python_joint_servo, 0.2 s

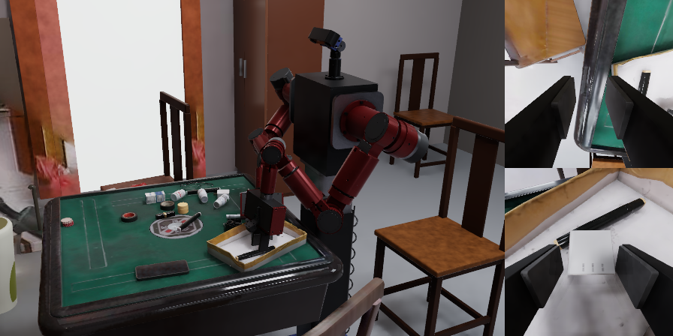R joints 147 -122 1 49 46 -47 -163, 341 175 42, 22 61 -76, 94 -34 0, 53. L joints -118 -96 116 -113 -4 134 -39, 424 372 125, 13 2 -99, 17 -99 1, 30. Camera 899 1615 850, -32 -88 -34, -94 34 0
right.servo_j([2.567, -2.136, 0.011, 0.848, 0.804, -0.812, -2.843])
right.gripper.move(0.053)
left.servo_j([-2.064, -1.670, 2.028, -1.965, -0.072, 2.335, -0.682])
left.gripper.move(0.030)

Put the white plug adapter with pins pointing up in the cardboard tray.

right.servo_j([2.639, -2.113, -0.019, 0.921, 0.856, -0.831, -2.778])
